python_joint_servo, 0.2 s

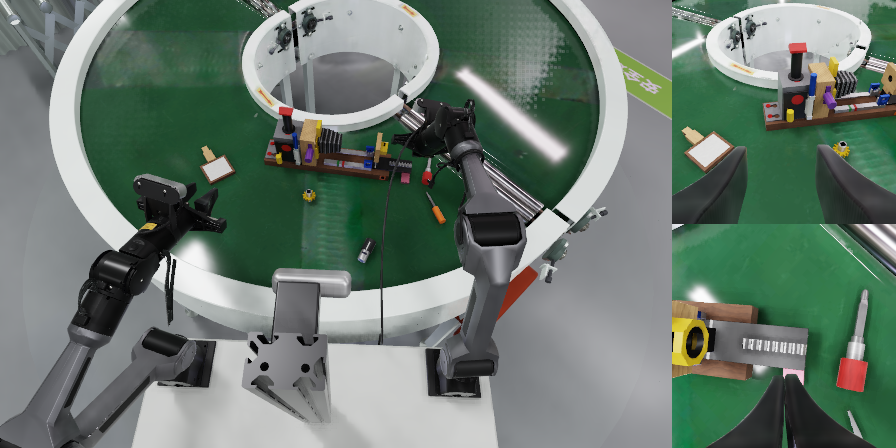R joints 7 118 -102 9 57 4, 494 -219 124, 39 15 -91, 0 -99 -17, 3. L joints -16 41 -42 1 28 -1, 254 224 281, 89 -25 -38, -27 -96 1, 40. Camera -145 -39 921, 47 1 -88, 4 -100 1
right.servo_j([0.120, 2.053, -1.780, 0.153, 0.999, 0.078])
right.gripper.move(0.003)
left.servo_j([-0.284, 0.721, -0.727, 0.012, 0.482, -0.019])
left.gripper.move(0.040)

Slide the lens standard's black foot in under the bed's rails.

right.servo_j([0.037, 2.110, -1.741, 0.346, 0.943, -0.140])
right.gripper.move(0.000)
left.gripper.move(0.041)
